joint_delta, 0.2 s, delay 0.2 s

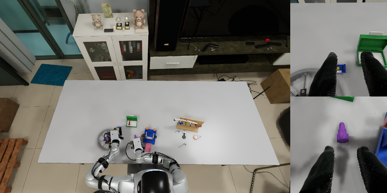R joints -37 3 72 12 78 12 -76, 276 99 36, 75 16 -65, 20 -98 -1, 28. L joints -20 80 -49 -22 -84 -1 36, 344 231 148, 94 2 -35, 2 -100 0, 28. Camera 28 42 1169, 49 -1 -87, -1 -100 0

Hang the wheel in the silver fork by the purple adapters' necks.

R477522499612493493592501 L500500500500500500500501
